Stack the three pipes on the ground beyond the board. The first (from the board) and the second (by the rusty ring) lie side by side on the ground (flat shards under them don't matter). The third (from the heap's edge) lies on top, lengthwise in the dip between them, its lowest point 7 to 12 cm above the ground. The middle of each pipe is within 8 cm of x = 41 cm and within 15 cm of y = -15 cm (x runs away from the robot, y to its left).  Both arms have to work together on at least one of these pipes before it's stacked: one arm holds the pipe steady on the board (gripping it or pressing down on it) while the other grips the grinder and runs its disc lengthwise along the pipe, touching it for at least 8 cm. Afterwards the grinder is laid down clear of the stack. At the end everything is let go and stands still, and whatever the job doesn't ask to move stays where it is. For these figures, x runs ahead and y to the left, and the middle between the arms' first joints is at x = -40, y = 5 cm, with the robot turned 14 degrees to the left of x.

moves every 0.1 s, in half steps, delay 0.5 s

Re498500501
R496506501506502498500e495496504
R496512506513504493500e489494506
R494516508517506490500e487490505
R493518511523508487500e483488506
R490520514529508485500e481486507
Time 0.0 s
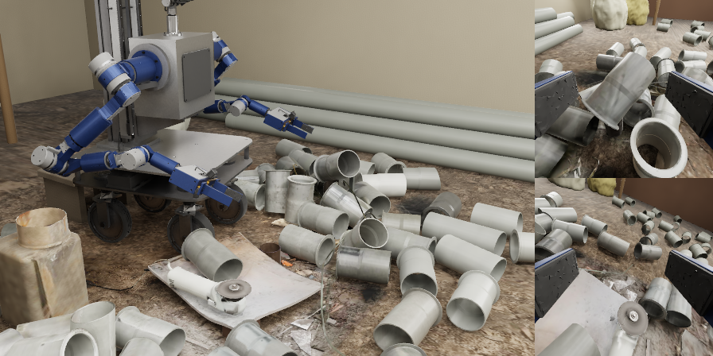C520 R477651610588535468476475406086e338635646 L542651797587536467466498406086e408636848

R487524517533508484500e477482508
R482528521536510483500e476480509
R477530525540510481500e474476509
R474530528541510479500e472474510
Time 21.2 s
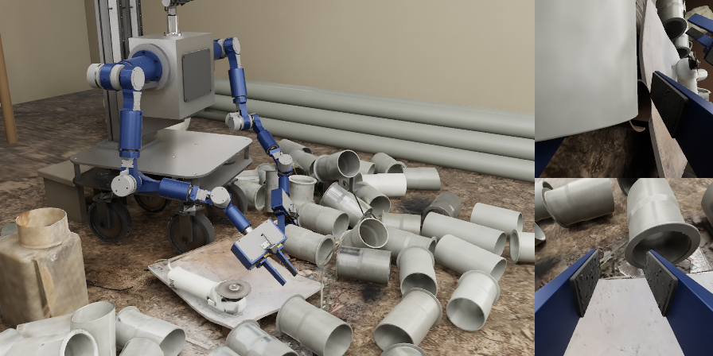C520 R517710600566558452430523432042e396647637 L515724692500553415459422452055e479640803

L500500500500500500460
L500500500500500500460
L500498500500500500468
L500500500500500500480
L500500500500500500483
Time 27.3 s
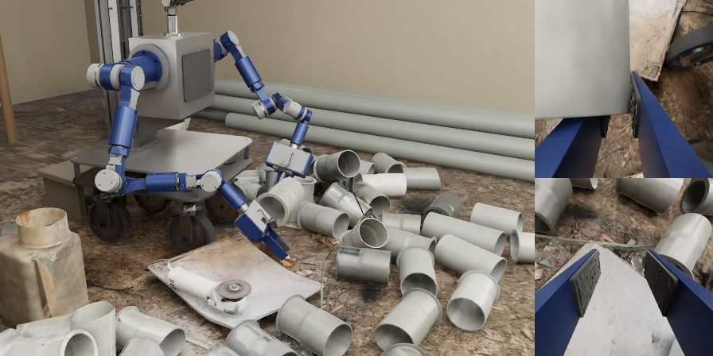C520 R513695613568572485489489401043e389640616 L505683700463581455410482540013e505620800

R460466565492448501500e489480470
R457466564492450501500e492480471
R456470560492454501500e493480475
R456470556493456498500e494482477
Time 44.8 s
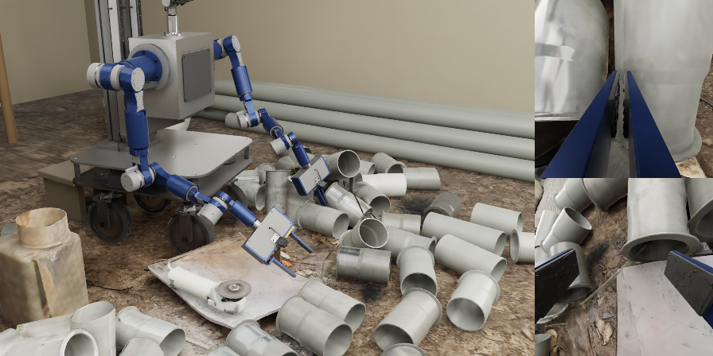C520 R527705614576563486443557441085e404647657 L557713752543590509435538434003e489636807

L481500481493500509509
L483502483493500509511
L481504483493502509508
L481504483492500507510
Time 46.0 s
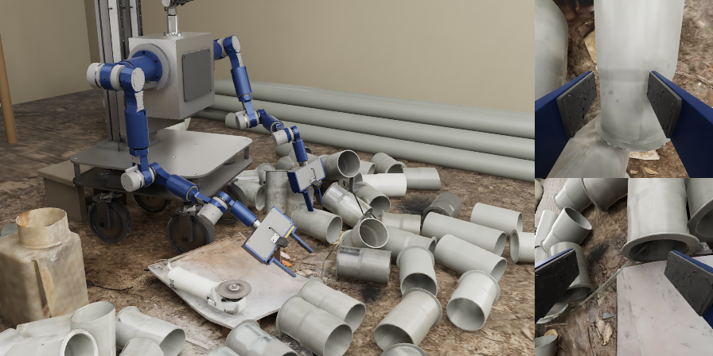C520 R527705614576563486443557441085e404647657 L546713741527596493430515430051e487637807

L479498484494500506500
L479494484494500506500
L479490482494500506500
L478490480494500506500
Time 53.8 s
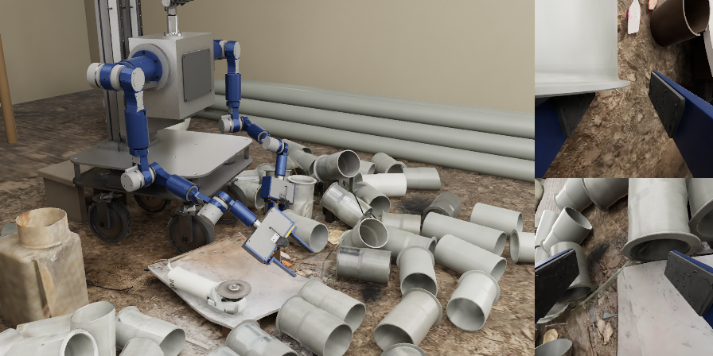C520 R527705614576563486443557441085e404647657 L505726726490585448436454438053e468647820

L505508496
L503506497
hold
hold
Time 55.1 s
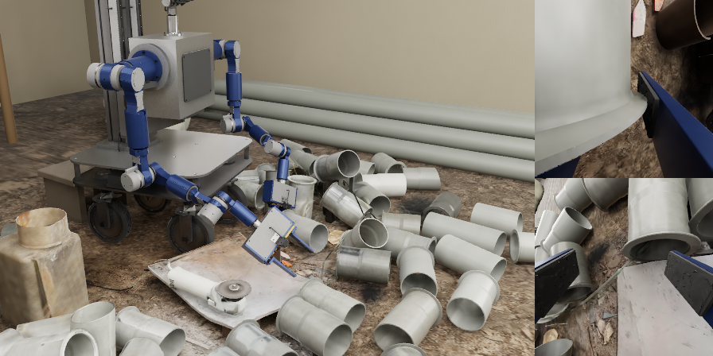C520 R527705614576563486443557441085e404647657 L507729724489585448436454438023e470646817

L509486495
L516470490
L519456476499500503490
L519446464499502503486
L515438446498502505486
L509436431494502508486
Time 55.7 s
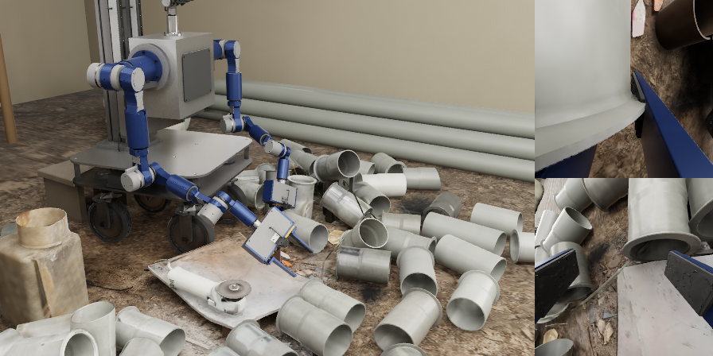C520 R527705614576563486443557441085e404647657 L507729724489585448436454438017e470646817

L503434425494502508490
L498436424494502508490
L484450431494504508490
L473464442496502508490
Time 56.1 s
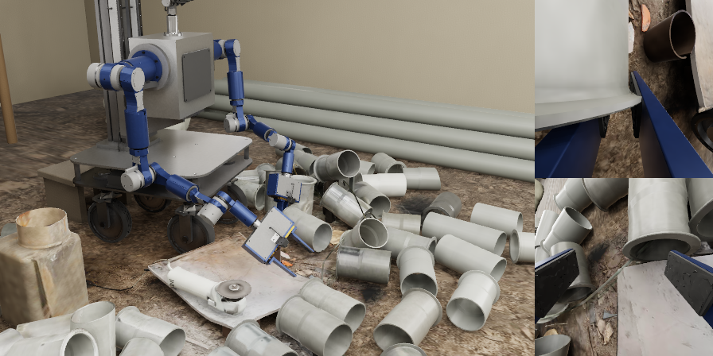C520 R527705614576563486443557441085e404647657 L511720719487585448438453438014e475644813

L472472451498502505490
L468474452498502505490
L462474448496502508490
L465474449496502506490
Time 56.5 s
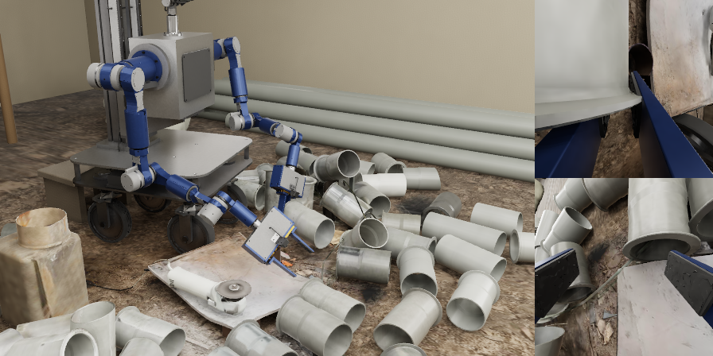C520 R527705614576563486443557441085e404647657 L511707704481582445440446441014e480639801

L469476454496502506490
L471480461
L477482466497502503490
L481486471
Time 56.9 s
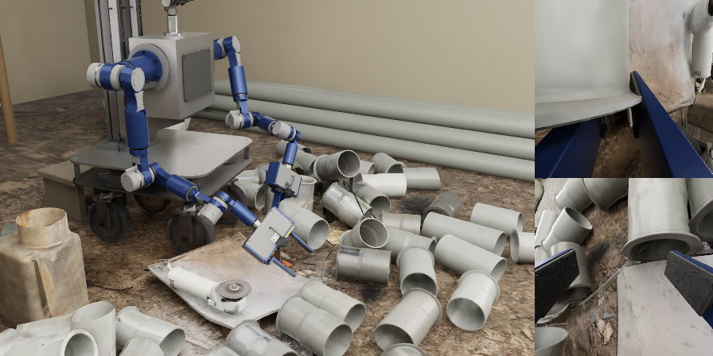C520 R527705614576563486443557441085e404647657 L504701693476580444443442442014e480636794

L486488478499500503490
L492494488
L494494489
L493494487498502501490
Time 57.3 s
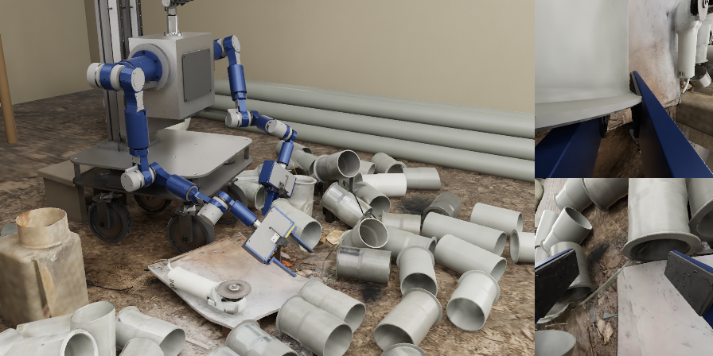C520 R527705614576563486443557441085e404647657 L498696684472577443445439444014e479633787

L492492488
L494494489
L495496491
L495494491
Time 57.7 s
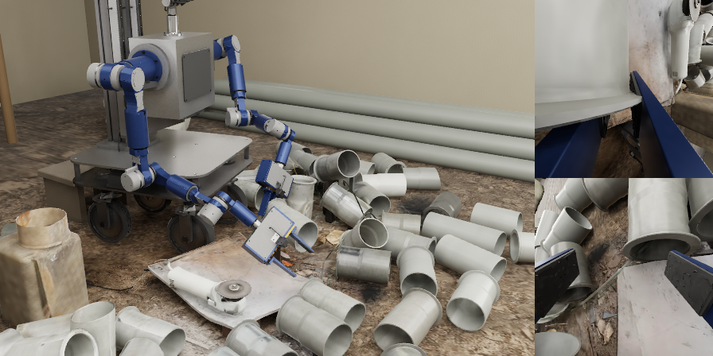C520 R527705614576563486443557441085e404647657 L495695680471576442446437444014e479632784

L495494491499500503490
L495496493
L497498497
hold
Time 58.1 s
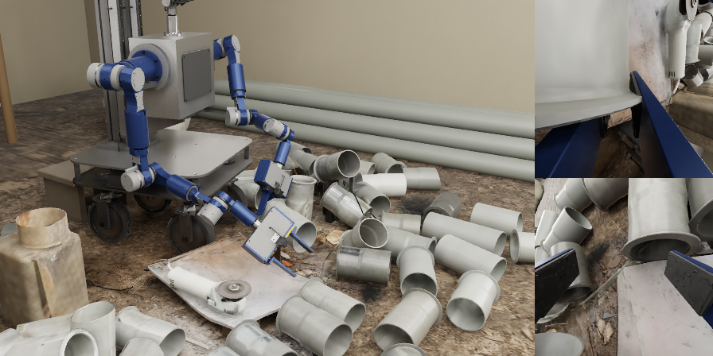C520 R527705614576563486443557441085e404647657 L494694678470576442446437445014e478631783

hold
hold
L481508490499498503490e498502501
L441528472496490514490e494510506
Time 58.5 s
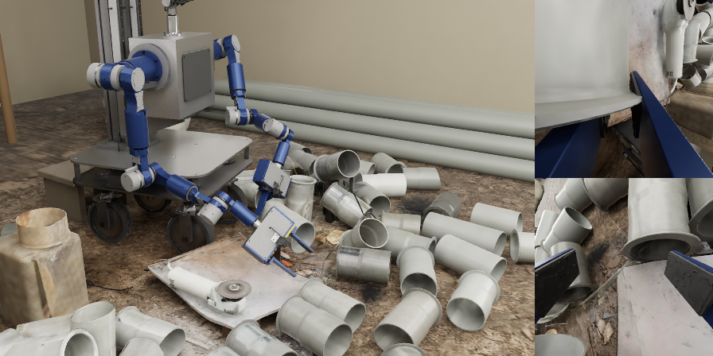C520 R527705614576563486443557441085e404647657 L492693676469575442447436445014e478630782

L413542465495484523490e489514510
L425538476499488520490e490512508
L469518492501496508490e496504501
L497500497
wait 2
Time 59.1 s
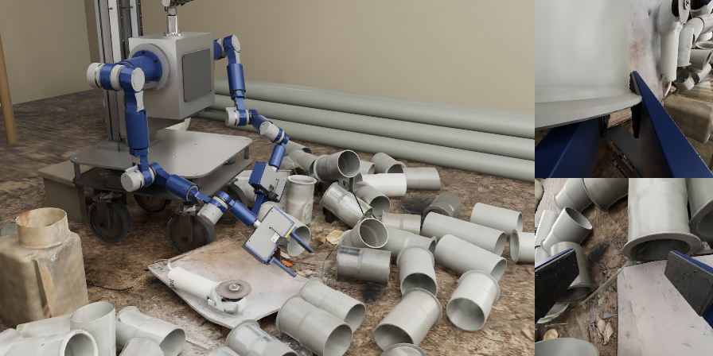C520 R527705614576563486443557441085e404647657 L485695672468572438454431444014e478631783

hold
L500504500
L500508500
L500510500
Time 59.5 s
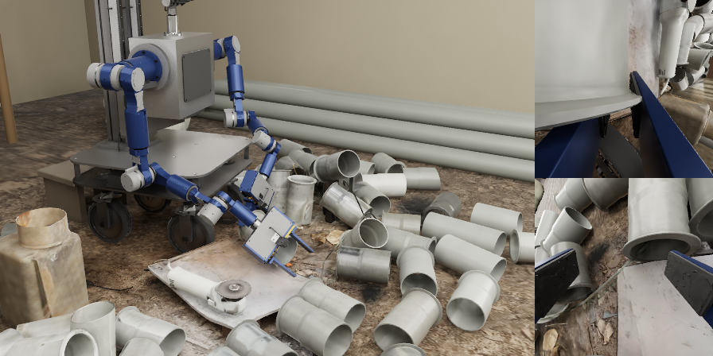C520 R527705614576563486443557441085e404647657 L477700670465570438461429442014e476632783

L500508500
L500506500
L499508498
L499510498
L500506500
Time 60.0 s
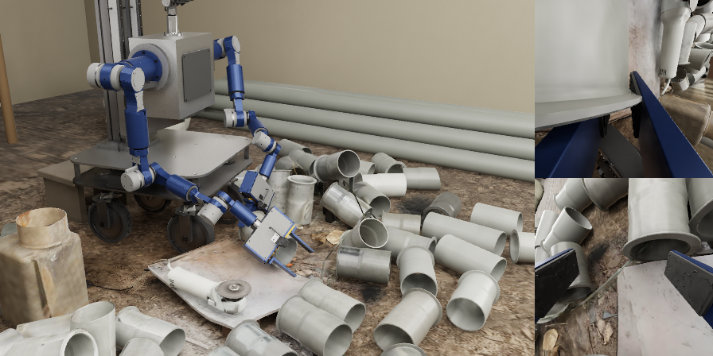C520 R527705614576563486443557441085e404647657 L477701670465570438461429442014e476632783

L500506500
L500508500
L500510500
L500508500
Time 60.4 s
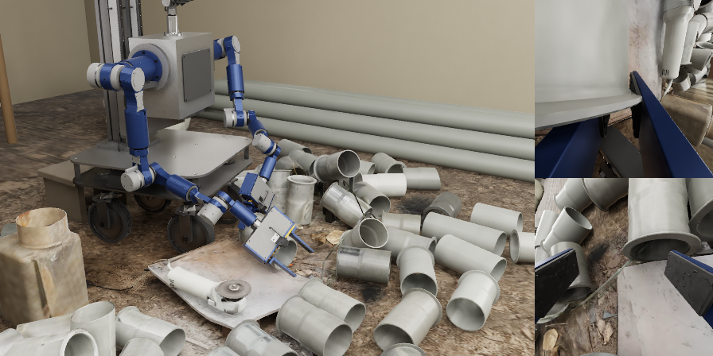C520 R527705614576563486443557441085e404647657 L477703670465570438461429442014e476632783

L499506498
L500510500
L500500500
L500500500
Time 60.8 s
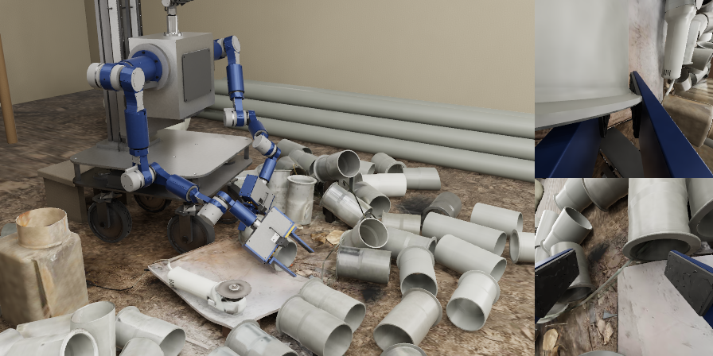C520 R527705614576563486443557441085e404647657 L477705670465570438460429442014e476632782

L501504502
hold
hold
hold
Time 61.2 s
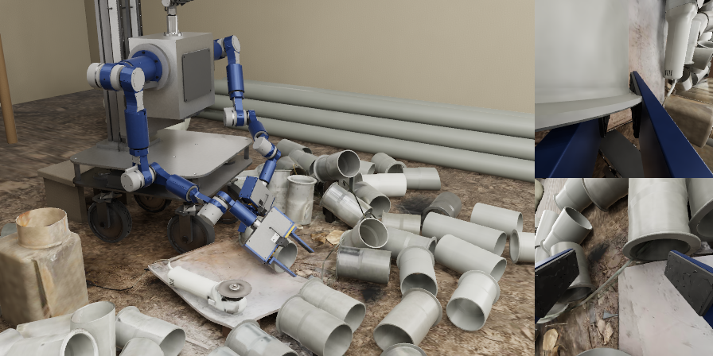C520 R527705614576563486443557441085e404647657 L478706670465570437460429443014e476631781

R492498496498498501500e493502498
R470490487488492502500e471506496
R443480478476486504500e445512494
R422474477469480507500e423512493
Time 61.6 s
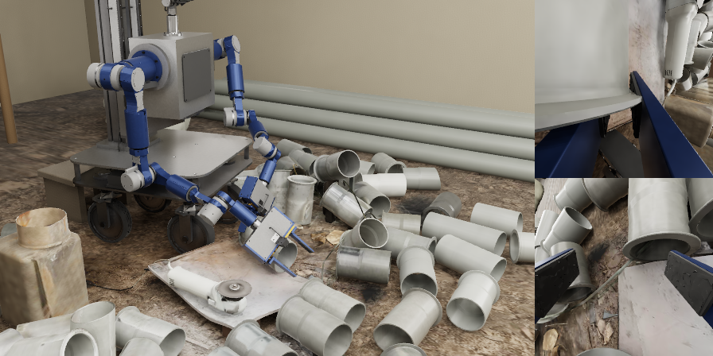C520 R527705614576563486443557441085e403647657 L478706670465570437459429443014e476631781

R411466487462474507500e411508494
R406458499458470508500e402504493
R411456513461468510500e406498491
R425458522465470510500e421494492
R441466525473476508500e436492493
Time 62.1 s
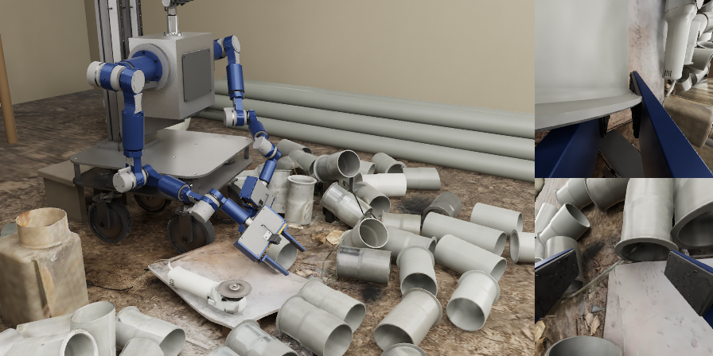C520 R519702612576563485447548430085e395649656 L478706670465570437460429443014e476631781

R466480518484486503500e461494497
R486494507494494502500e487498498
hold
hold
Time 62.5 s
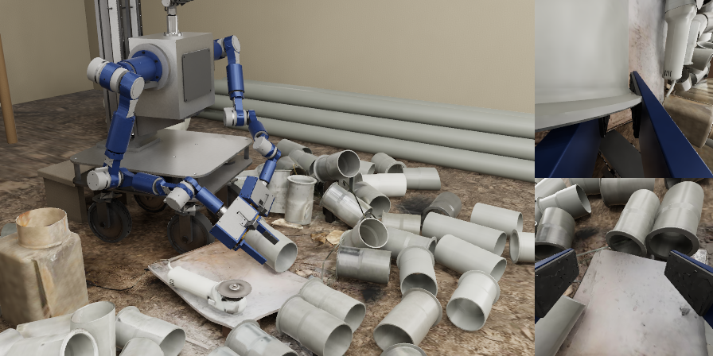C520 R500693612576563483463521409085e377649655 L478706670465570437460429443014e476631781

hold
hold
R476506492501506504500e488498508
R409520471502518512500e453488529
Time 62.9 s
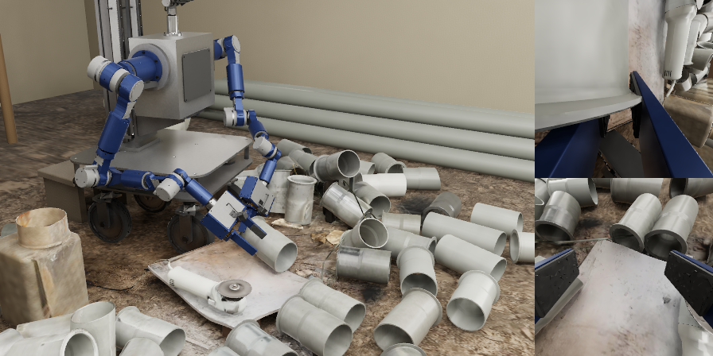C520 R494689615576563484471510405085e368648654 L478706670465570437460429443014e476631781

R338530452500528523500e416474551
R298528447496532531500e402460558
R310514455494530530500e411456553
R372504474494520519500e441466536
R448502491496506508500e476484515
R489502500
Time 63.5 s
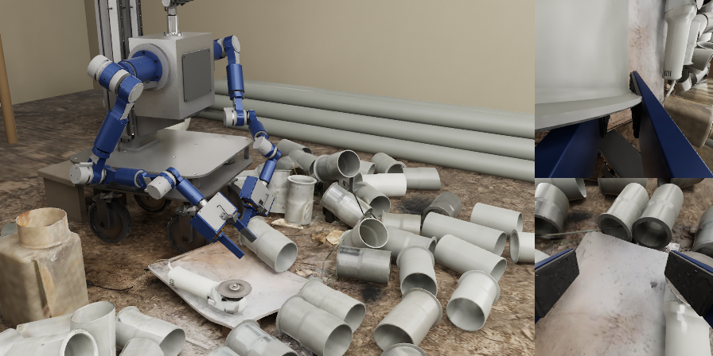C520 R480691611570568478462508408085e362646658 L478706670465570437460429443014e476631781

hold
hold
hold
R505510496e506504498
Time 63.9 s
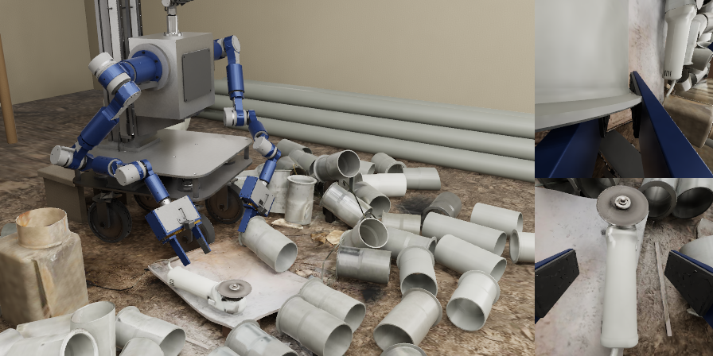C520 R448694603552578464446497416085e346639667 L478706670465570437460429443014e476631781

R514540486501502497500e514508493
R524574479502504495500e521514488
R529596479e526516484
R527600486499500496500e527516482
R521586494e522512486
R511556500e516508490
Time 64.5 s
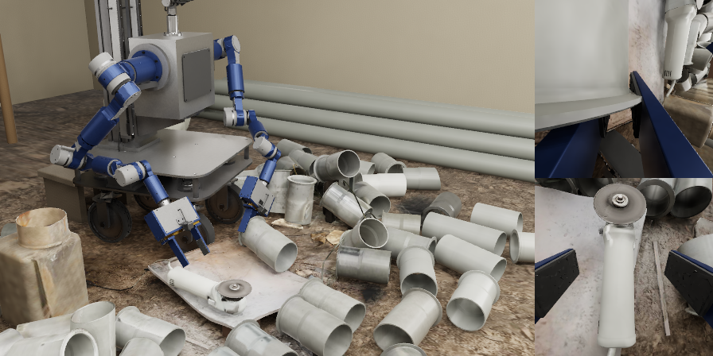C520 R448696602552577464446497416085e347639667 L478706670465570437460429443014e476631781

R504520501e505502496
hold
hold
hold
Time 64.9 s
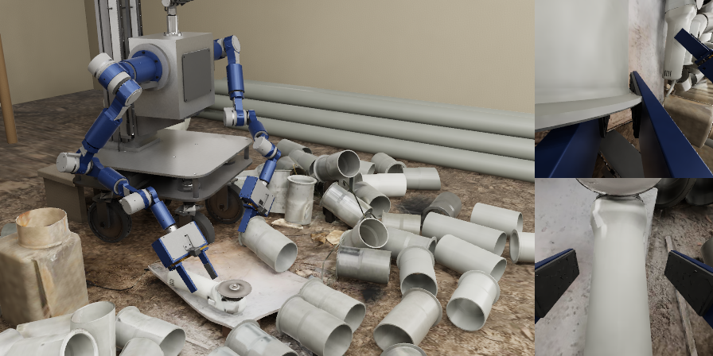C520 R454716598554576463444499417085e352642664 L478706670465570437460429443014e476631781

hold
R500500500498500501460
R500498500498500501460
R501500502502500499460
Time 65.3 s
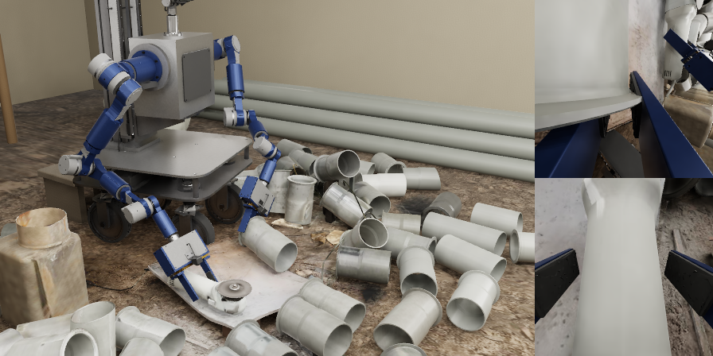C520 R454721598554576463444499417085e353643663 L478706670465570437460429443014e476631781

R500500500500500500460
R500500500500500500460
R499500498500500500460
R500490500
R500478500
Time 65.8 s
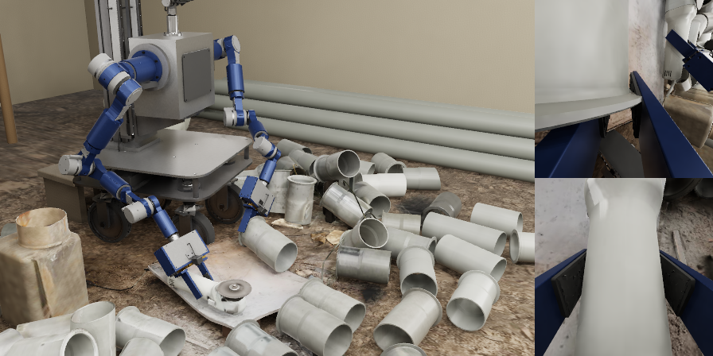C520 R455721598554576463445498417059e353643663 L478706670465570437460429443014e476631781

R500462500
R503450497
R509434495
R509422495
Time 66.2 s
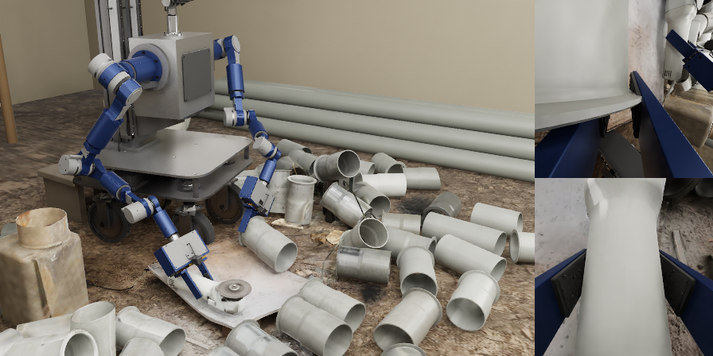C520 R454721598554576463445498417059e353643663 L478706670465570437460429443014e476631781

R511414494
R510408492
R511410494
R511418494
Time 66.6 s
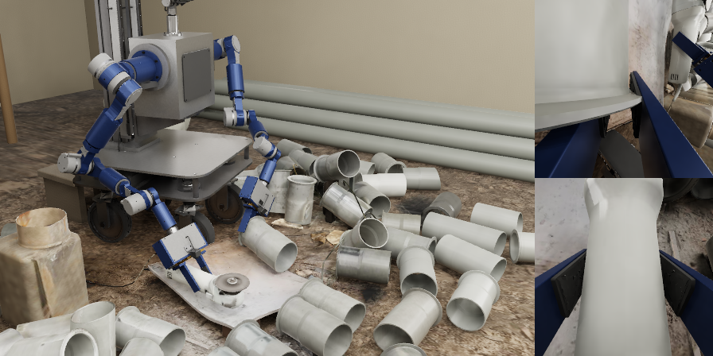C520 R453714600552578464445499417059e352642665 L478706670465570437460429443014e476631781

R509438495
R507460495
R506478498
R506490498
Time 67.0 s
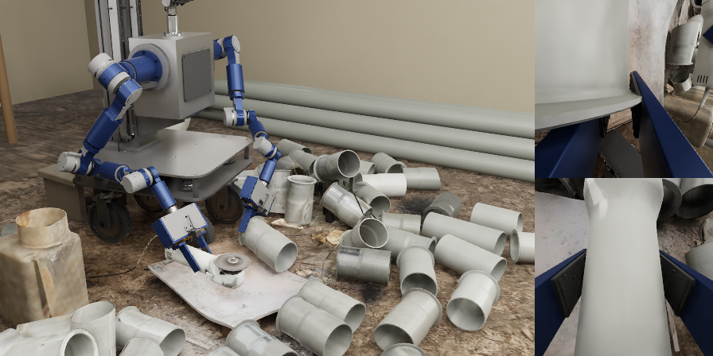C520 R454696599552578464444499417059e353643664 L478706670465570437460429443014e476631781

R504494499
R504494499
R504496499
R504496499
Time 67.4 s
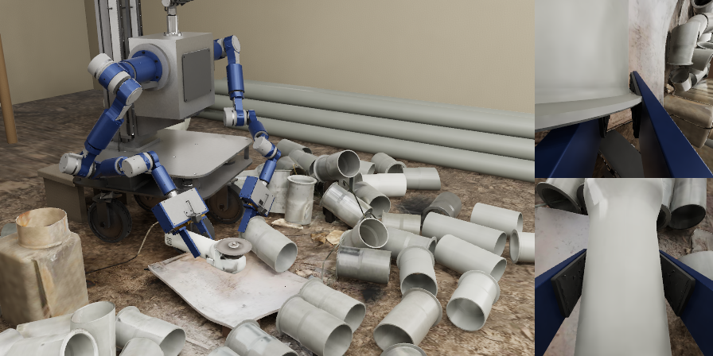C520 R455686598552578464444499417059e355644661 L478706670465570437460429443014e476631781

hold
hold
hold
hold
R503504501501498502490e503502497
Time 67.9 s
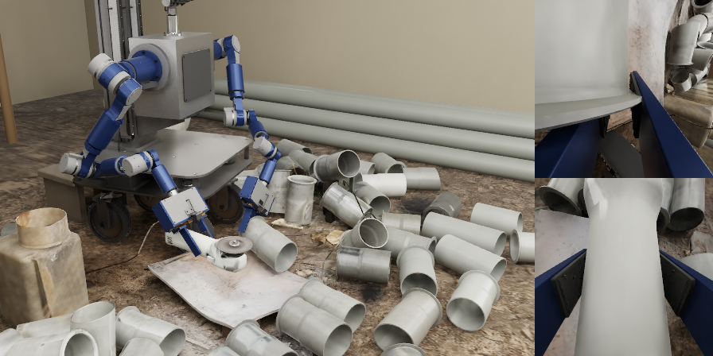C520 R455685598552577464445499417059e355644661 L478706670465570437460429443014e476631781

R510516505501490508490e520508491
R524530513501482515490e541514483
R535540520501474521490e559518475
R544544529501464527490e575520467
R548540534503456531490e590518460
R550532539503448533490e599512456
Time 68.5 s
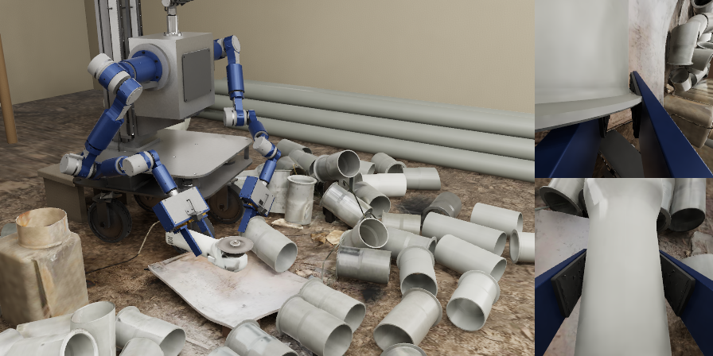C520 R456686598552578465446498416059e357645660 L478706670465570437460429443014e476631781

R550522539503444533490e607504453
R548510538501442533490e610496452
R538496535499440534490e608486453
R527482529501442533490e601478456
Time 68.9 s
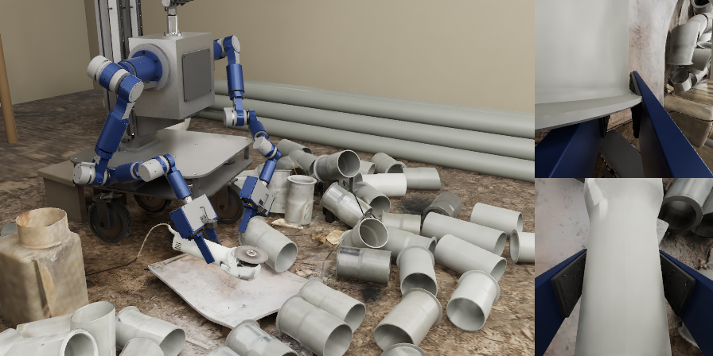C520 R464695603544587477469491405059e371648654 L478706670465570437460429443014e476631781

R517472519501446532490e591472459
R512466510499452526490e578470464
R506468506499462522490e562472471
R501472502500474517490e546478479
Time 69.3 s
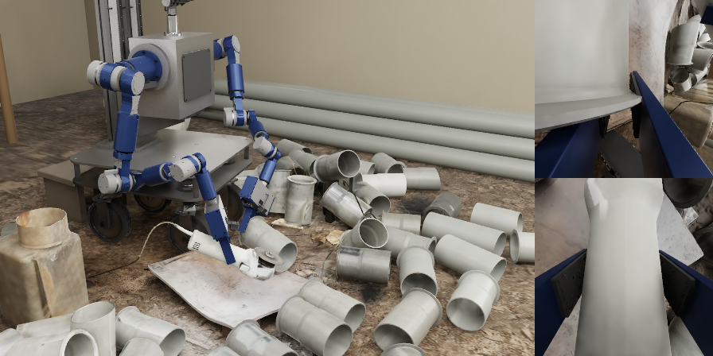C520 R472699611529595493509490401059e390649646 L478706670465570437460429443014e476631781

R496482501502486512490e528486488
R496494501502494506490e511494496
hold
hold
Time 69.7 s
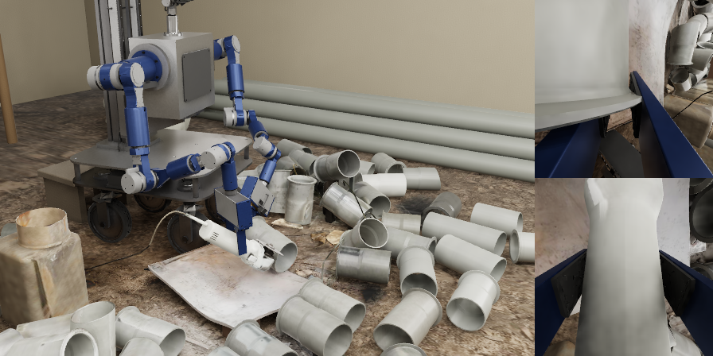C520 R477693615506600501553497416059e410644636 L478706670465570437460429443014e476631781

R497500503
R497500503
hold
hold
